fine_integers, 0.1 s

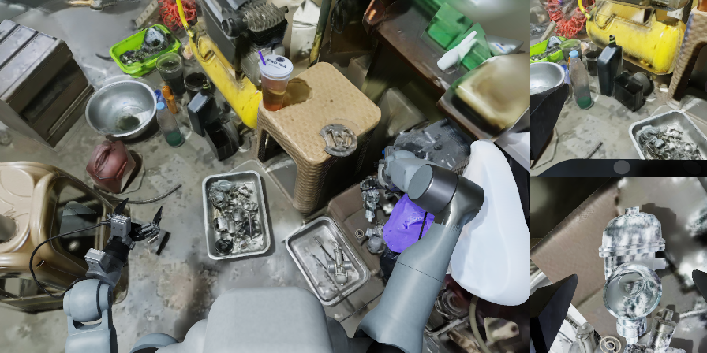R 552 -420 245, 14 -1 -99, -11 -99 0, 88. L 421 331 521, 93 -25 -27, -26 -97 0, 101. Camera 35 6 1474, 43 -2 -90, -3 -100 1
55187,-41961,24515,31234,-1667,2166,8760,42064,33119,52135,23631,-3133,17967,10140

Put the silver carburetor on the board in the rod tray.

55852,-42146,23584,31237,-1645,2206,8786,42064,33119,52135,23631,-3133,17967,10140
